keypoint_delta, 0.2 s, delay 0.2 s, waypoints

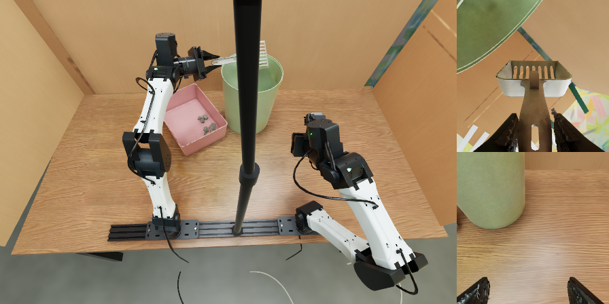R 245 600 420, -2 58 81, 100 0 2, 50. L -37 506 673, 88 18 43, -20 -69 69, 21. Camera 909, 0 86 52, 100 0 0

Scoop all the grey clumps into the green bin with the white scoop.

R502499501493502498502501500 L500495497504514488496485517
